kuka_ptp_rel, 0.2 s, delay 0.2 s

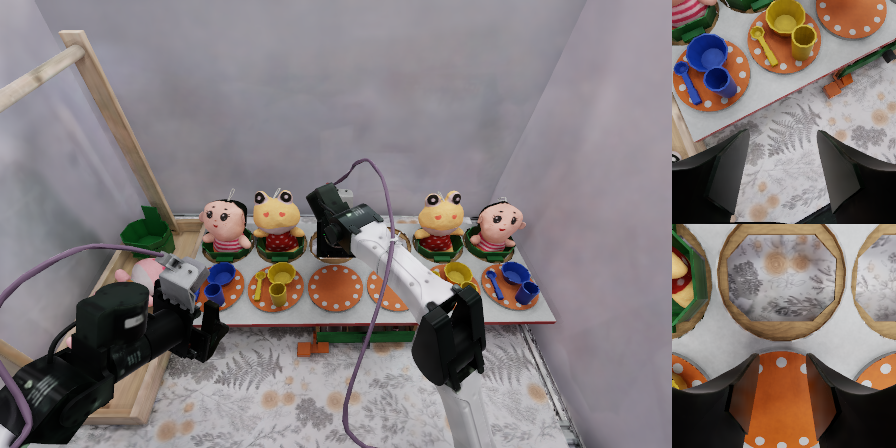R joints 33 126 124 -54 20 27, 469 -47 169, 63 1 -77, 1 -100 0, 41. L joints -26 46 57 -41 1 -1, 232 187 257, 77 -39 -51, -45 -89 1, 63. Camera -68 -24 810, 70 -3 -71, -1 -100 3

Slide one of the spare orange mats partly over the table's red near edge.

R: PTP_REL {A1 0.04, A2 0.34, A3 -2.69, A4 3.67, A5 -1.26, A6 -1.48}
R: GRIP(40.4)
L: GRIP(64.2)
